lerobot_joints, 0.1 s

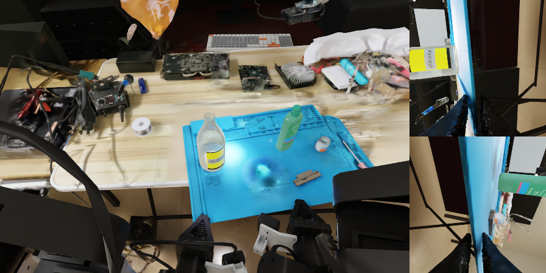R joints 78 118 9 45 71 -29, 197 -172 1, 96 -6 -27, 27 2 96, 14. L joints -94 121 36 6 -75 12, 147 41 2, 96 -11 -26, -26 4 -96, 15. Camera -18 -8 506, 62 11 -78, 9 -99 -6
{"right_j1.pos": 78.0, "right_j2.pos": 117.5, "right_j3.pos": 8.9, "right_j4.pos": 45.2, "right_j5.pos": 71.3, "right_j6.pos": -29.3, "right_grip.pos": 15, "left_j1.pos": -93.5, "left_j2.pos": 120.7, "left_j3.pos": 35.9, "left_j4.pos": 6.2, "left_j5.pos": -75.1, "left_j6.pos": 12.5, "left_grip.pos": 16}

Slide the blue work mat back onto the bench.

{"right_j1.pos": 78.0, "right_j2.pos": 117.8, "right_j3.pos": 8.8, "right_j4.pos": 46.1, "right_j5.pos": 71.3, "right_j6.pos": -29.3, "right_grip.pos": 7, "left_j1.pos": -93.5, "left_j2.pos": 120.7, "left_j3.pos": 35.9, "left_j4.pos": 6.2, "left_j5.pos": -75.1, "left_j6.pos": 12.5, "left_grip.pos": 9}
